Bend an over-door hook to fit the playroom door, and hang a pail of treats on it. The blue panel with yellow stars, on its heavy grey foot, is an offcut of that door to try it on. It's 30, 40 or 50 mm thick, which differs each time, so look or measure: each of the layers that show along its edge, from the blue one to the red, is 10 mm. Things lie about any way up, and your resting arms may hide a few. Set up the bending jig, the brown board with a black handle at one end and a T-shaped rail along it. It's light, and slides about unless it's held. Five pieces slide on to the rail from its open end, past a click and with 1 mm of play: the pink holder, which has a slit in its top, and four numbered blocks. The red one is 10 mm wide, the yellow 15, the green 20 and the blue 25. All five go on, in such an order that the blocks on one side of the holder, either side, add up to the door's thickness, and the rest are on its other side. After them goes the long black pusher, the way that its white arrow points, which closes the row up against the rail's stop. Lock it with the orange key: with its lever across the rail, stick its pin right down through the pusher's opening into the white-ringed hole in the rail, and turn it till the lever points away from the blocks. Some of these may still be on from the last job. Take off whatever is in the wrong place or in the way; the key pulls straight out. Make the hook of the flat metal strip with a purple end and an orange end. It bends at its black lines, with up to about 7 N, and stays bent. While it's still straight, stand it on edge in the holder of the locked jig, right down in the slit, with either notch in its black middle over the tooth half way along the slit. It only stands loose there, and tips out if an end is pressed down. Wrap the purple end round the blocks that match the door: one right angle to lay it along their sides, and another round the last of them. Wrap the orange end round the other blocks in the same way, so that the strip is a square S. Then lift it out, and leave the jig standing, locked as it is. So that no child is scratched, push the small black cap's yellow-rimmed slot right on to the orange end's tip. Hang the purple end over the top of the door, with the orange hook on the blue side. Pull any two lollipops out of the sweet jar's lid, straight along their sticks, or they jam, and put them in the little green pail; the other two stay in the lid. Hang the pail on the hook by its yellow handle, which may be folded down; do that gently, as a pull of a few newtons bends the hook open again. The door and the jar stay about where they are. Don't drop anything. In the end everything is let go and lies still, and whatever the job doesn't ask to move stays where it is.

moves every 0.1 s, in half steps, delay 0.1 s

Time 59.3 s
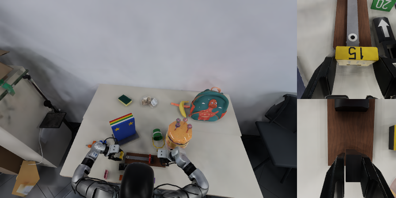C550 R528749334459591504511501599014e565701291 L462748340577564493491500400044e418708299

L506500501502502500490
L512500501
L512502499
L510504497
L506506496
L504506496
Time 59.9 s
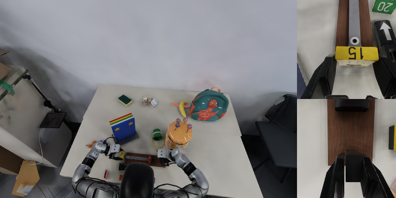C550 R528749334459591504511501599014e565701291 L464747341577563494491501400044e418708299

L502506496
L502506496
L502504496
hold
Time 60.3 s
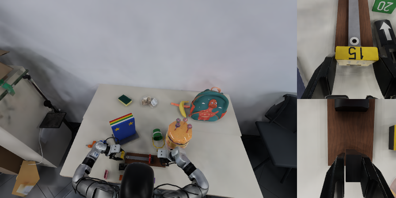C550 R528749334459591504511501599014e565701291 L464748340577564493490501400044e418708300

hold
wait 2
L502500500
L506500500
L508500499498498500490
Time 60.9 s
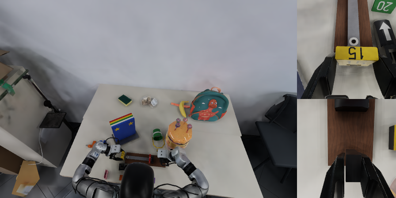C550 R528749334459591504511501599014e565701291 L464748340576564493490501401044e418708300

L510500499
L508500499
L506500500
hold
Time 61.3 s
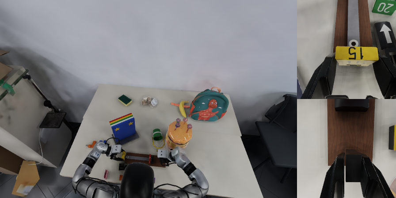C550 R528749334459591504511501599014e565701291 L465748340576564493491500400044e418709300

hold
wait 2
L506498500
L510496499
L518494497500500500505
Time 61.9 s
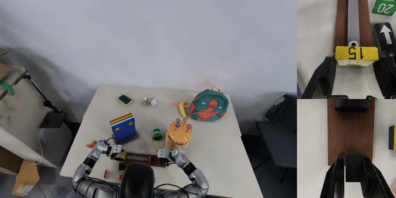C550 R528749334459591504511501599014e565701291 L466748340576564493491499400044e419709300

L524494496502502498500
L534494495
L544494496
L566496493
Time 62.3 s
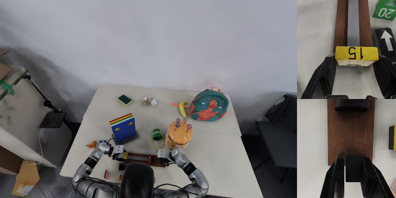C550 R528749334459591504510501599014e565701291 L471748339576564493491499400045e420709300

L578498492
L586500491
L586500491500500502500
L560500493
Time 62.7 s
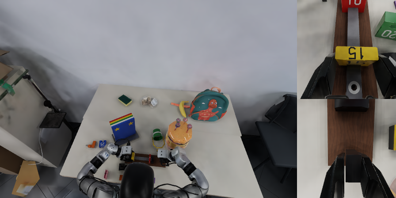C550 R528749334459591504511501599014e565701291 L483748338577564493491500400045e423712303

L554500494
L552502494
L556502493
L546502494
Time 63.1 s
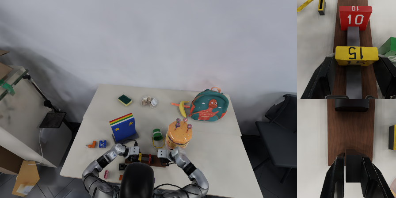C550 R528749334459591504511501599014e565701291 L493748337577564493491499400045e428714307

L538502495
L530502496
L524502498
L522502498
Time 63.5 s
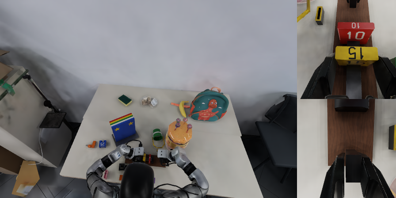C550 R528749334459591504511501599014e565701291 L499748336576564493491499400045e432715309

L520502498
L518502499
L516502499
L510500499
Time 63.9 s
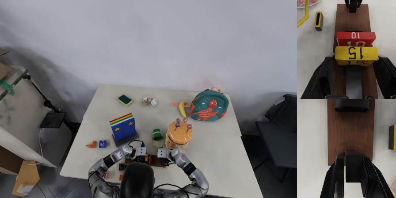C550 R528749334459591504511501599014e565701291 L503748336576564493491500400045e434716310

L506498500
hold
hold
hold
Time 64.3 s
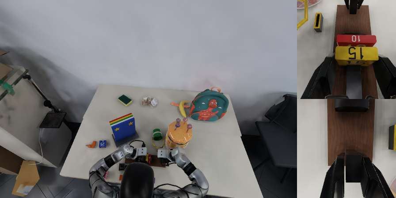C550 R528749334459591504511501599014e565701291 L503748336576565493491499400045e435716310

hold
L502498500500500500517
L502498500500500500517
L502498500500500500511
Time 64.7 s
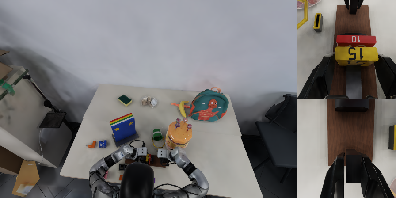C550 R528749334459591504511501599014e565701291 L504748336576565493491499400059e435716310

hold
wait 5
L474480502502502504500
L448458506506504505500
L437446511513512513500
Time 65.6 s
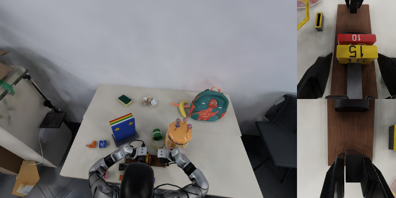C550 R528749334459591504511501599014e565701291 L501747337575566494491501400060e434714311

L443444513520520518500
L445448513524524522500
L439454513526524526500
L439462513526524528500
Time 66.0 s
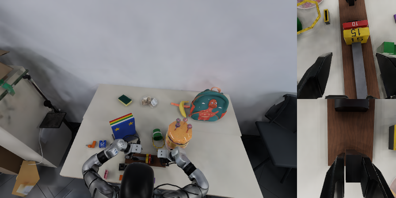C550 R528749334459591504511501599014e565701291 L489736339565576494477513404060e427704312

L439464515526526528500
L439474517524524528500
L437480519526524528500
L436490521526522528500
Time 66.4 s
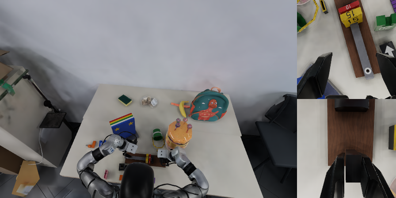C550 R528749334459591504511501599014e565701291 L481730341553585497461521411060e424697312

L434496522526524528500
L436500523526524528500
L434502526528522528500
L434504524528522528500e480468480
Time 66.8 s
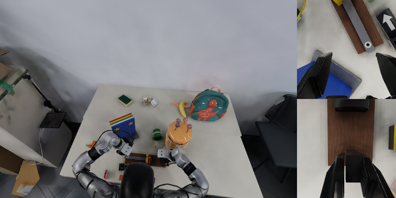C550 R528749334459591504511501599014e565701291 L470729344539592505443528422060e421693310

L432504524528522528500e480468478
L434506522526522528500
L435508519526522528500
L434506522526522528500
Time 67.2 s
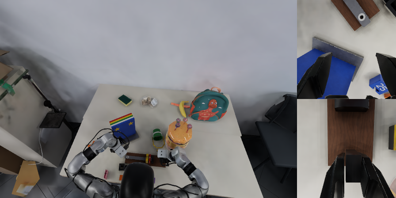C550 R528749334459591504511501599014e565701291 L460729348525595517428530437060e418688306

L432506522526522528500
L432510522526522528500
L430512522527522530500
L430520522527522530500
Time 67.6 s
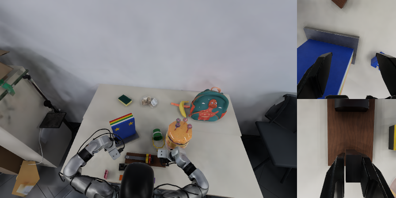C550 R528749334459591504511501599014e565701291 L450729351514594530415527455060e415686302

L430526522526522528500
L427536520526520528500
L427542520527520530500
L431544520526518528500
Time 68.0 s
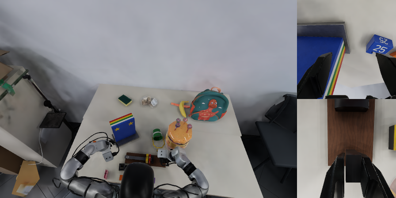C550 R528749334459591504511501599014e565701291 L439735355504589545405517473060e413685298

L441538519524518526500
L447530518520514522500
L461518513513506515500
L463516509511504511507
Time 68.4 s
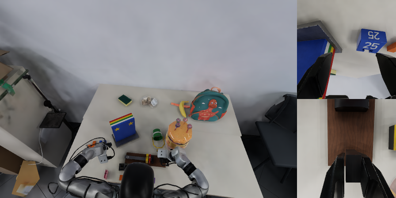C550 R528749334459591504511501599014e565701291 L433741358500583555401509486060e412685296

L462516507509502511507
L462516507509502513500
L466514507507502511500
L468514505507500509500
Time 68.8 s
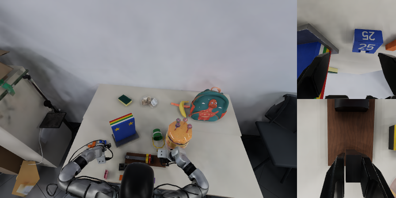C550 R528749334459591504511501599014e565701291 L431743358499581559401506490066e412686295

L468514505507500509500
L466512505507500509500
L468512505507500509500
L472508502503498508500
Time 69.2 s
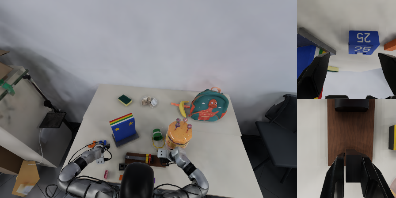C550 R528749334459591504511501599014e565701291 L428745359499578562400503494066e412687295

L476504502500496506500
L480502500500496504500
L482502499
L482502499
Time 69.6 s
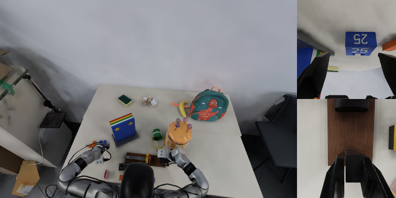C550 R528749334459591504511501599014e565701291 L428746359498578563400502494066e411687294

L480502498498494504500
L482502499
L488500499
L494500500
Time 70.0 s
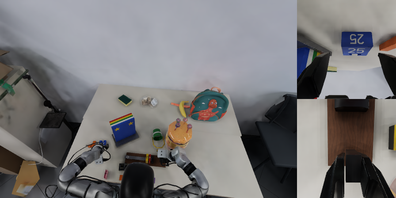C550 R528749334459591504511501599014e565701291 L426746359496578563400501493066e411687294

hold
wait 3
L499510512
L498518524
L496522528502500502500
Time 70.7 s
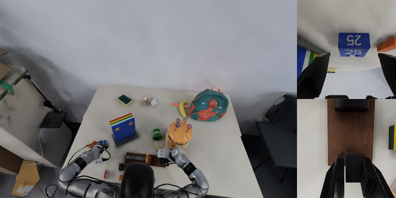C550 R528749334459591504511501599014e565701291 L425747360496578562400501492066e412688295

L492514519
L493512515
L497510514
L501514514
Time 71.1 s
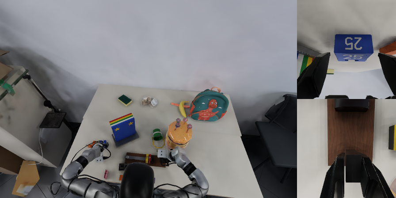C550 R528749334459591504511501599014e565701291 L424750364495578563400500491066e413691298

L499512514
L499512514
L499512514
L501508510
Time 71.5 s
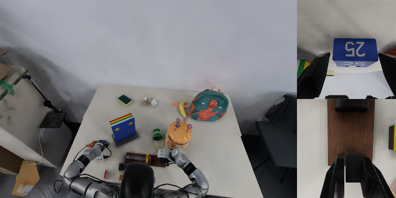C550 R528749334459591504511501599014e565701291 L424752366495578563400500491066e414693299

L501504508
L502500504
L502498504
L504498504
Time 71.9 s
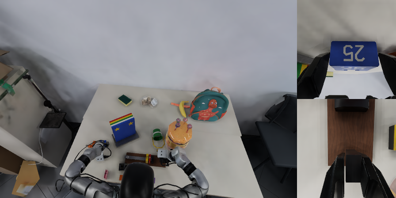C550 R528749334459591504511501599014e565701291 L424753366494578563400500491066e414694300

L504498504502502500460
L502498502500500500460
L502498502500500500460
L502500500500500500460
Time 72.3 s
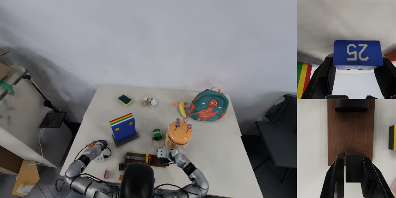C550 R528749334459591504511501599014e565701291 L424753367495578563400500492044e414694300

L502500500500500500460
L500500500500500500460
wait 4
L502470500500498498490
L502442498500496496490
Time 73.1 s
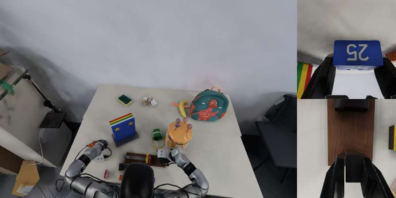C550 R528749334459591504511501599014e565701291 L424753367494578563400500492044e414694300

L505440490493486487490
L513458483486478477490
L514478477480472472490
L512480477480468472490
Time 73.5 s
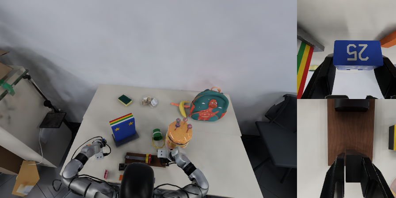C550 R528749334459591504511501599014e565701291 L424745365494581558402506482045e413689299

L512484479482468471490
L510486477482466471490
L514492477480468472490
L518494478479468470490
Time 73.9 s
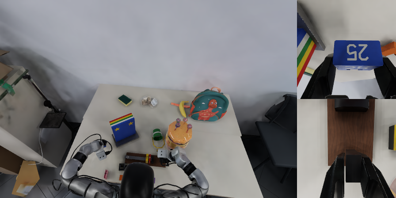C550 R528749334459591504511501599014e565701291 L426743360497588547409517463044e413688299

L520498478479468470490
L524502476477470470490
L526504476477470470490
L526506474475470470490
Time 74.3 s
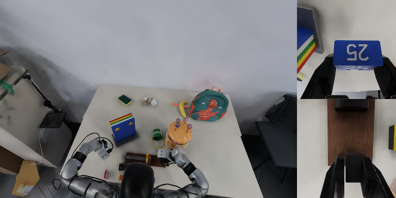C550 R528749334459591504511501599014e565701291 L429744356504594535420524445044e413688299

L530506475475470470490
L532506475475472468490
L534504475475472468490
L534504475475474468490
